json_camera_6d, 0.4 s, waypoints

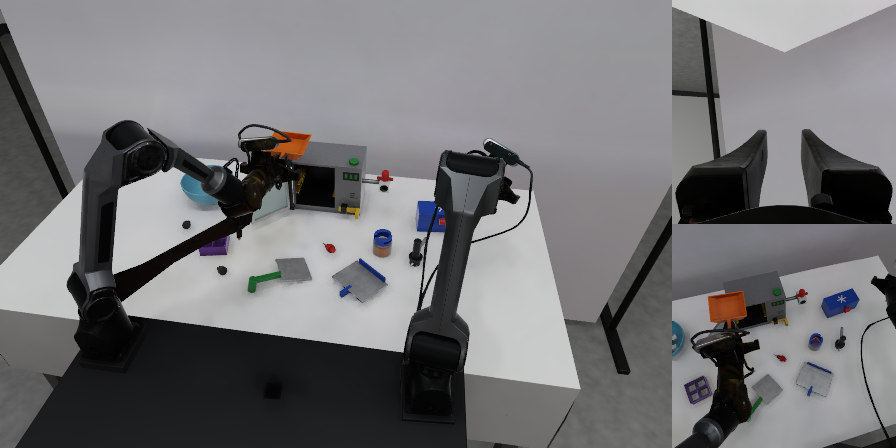R 397 -101 1180, 60 -9 79, -68 -58 45, 24. L -133 -155 1183, 26 -47 84, -96 -15 22, 10. Camera 888, 0 -76 -65
{"right": {"position": [0.397, -0.101, 1.180], "rotation": [-0.417, 0.813, 0.407, -0.679, -0.576, 0.455], "gripper": 0.024}, "left": {"position": [-0.133, -0.155, 1.183], "rotation": [-0.027, 0.868, 0.495, -0.964, -0.154, 0.216], "gripper": 0.010}}

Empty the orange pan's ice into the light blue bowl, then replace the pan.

{"right": {"position": [0.397, -0.101, 1.180], "rotation": [-0.417, 0.813, 0.407, -0.679, -0.576, 0.455], "gripper": 0.024}, "left": {"position": [-0.089, -0.126, 1.177], "rotation": [0.132, 0.877, 0.463, -0.965, 0.008, 0.260], "gripper": 0.000}}
